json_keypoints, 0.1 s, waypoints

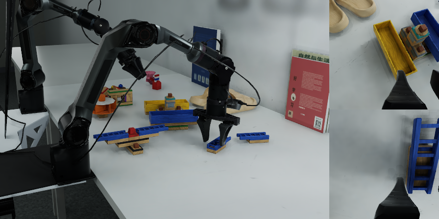R 402 -334 35, -1 0 -100, 45 -89 0, 48. L 340 51 157, 48 -47 -74, -65 -76 5, 38. Camera -200 -1169 451, 44 84 -30, 89 -46 1
{"right": {"points": [402.8, -333.4, 155.4, 386.4, -303.6, 35.4, 417.2, -364.1, 35.3]}, "left": {"points": [281.9, 107.2, 245.8, 321.0, 29.2, 158.4, 358.8, 73.4, 155.3]}}

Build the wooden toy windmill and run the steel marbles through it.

{"right": {"points": [401.7, -332.5, 143.3, 388.8, -302.4, 22.9, 420.1, -363.6, 23.9]}, "left": {"points": [281.7, 106.3, 245.6, 321.1, 28.3, 158.4, 358.8, 72.3, 155.4]}}
